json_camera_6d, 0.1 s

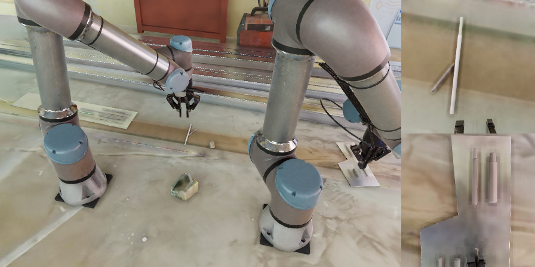R 566 109 1036, 0 76 65, 100 -2 2, 4. L -69 -83 1233, 0 76 65, -100 -5 6, 24. Camera 795, 0 -76 -65
{"right": {"position": [0.566, 0.109, 1.036], "rotation": [-0.025, -0.651, 0.758, 1.000, -0.016, 0.019], "gripper": 0.004}, "left": {"position": [-0.069, -0.083, 1.233], "rotation": [-0.079, 0.647, -0.759, -0.997, -0.051, 0.060], "gripper": 0.024}}

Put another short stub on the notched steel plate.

{"right": {"position": [0.566, 0.109, 1.036], "rotation": [-0.025, -0.651, 0.759, 1.000, -0.015, 0.020], "gripper": 0.000}, "left": {"position": [-0.042, -0.067, 1.218], "rotation": [-0.168, 0.641, -0.749, -0.986, -0.103, 0.133], "gripper": 0.024}}
